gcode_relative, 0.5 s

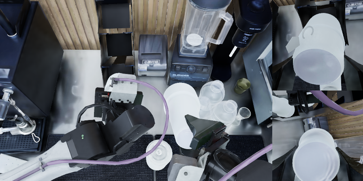R 143 -89 463, 62 71 -33, 63 -20 75, 56. L 274 79 343, 93 7 -36, 1 -98 -18, 67. Camera -3 4 948, 45 3 -89, 3 -100 -2

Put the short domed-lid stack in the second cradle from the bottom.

T1 G91 G1 X0.0 Y0.0 Z0.0 A0.0 B0.0 C0.0 S14.8
T2 G91 G1 X39.0 Y0.3 Z-31.6 A-0.8 B4.0 C-0.9 S26.4
